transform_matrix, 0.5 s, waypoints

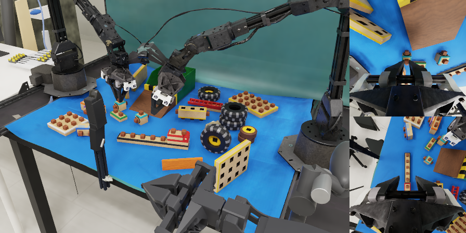R -139 -31 132, -15 47 -87, 95 32 0, 47. L -21 202 46, 0 0 -100, -29 -96 0, 13. Camera -777 -448 546, 75 42 -51, 49 -87 0
right matrix: -0.276 0.949 -0.153 -0.139 0.823 0.315 0.473 -0.031 0.497 0.004 -0.868 0.132; gripper: 0.047
left matrix: 0.957 -0.289 0.002 -0.021 -0.289 -0.957 0.004 0.202 0.001 -0.004 -1.000 0.046; gripper: 0.013

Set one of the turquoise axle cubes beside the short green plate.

right matrix: -0.277 0.948 -0.154 -0.139 0.823 0.317 0.472 -0.031 0.496 0.004 -0.868 0.132; gripper: 0.048
left matrix: 0.958 -0.286 0.003 -0.021 -0.286 -0.958 0.008 0.204 0.000 -0.008 -1.000 0.044; gripper: 0.030
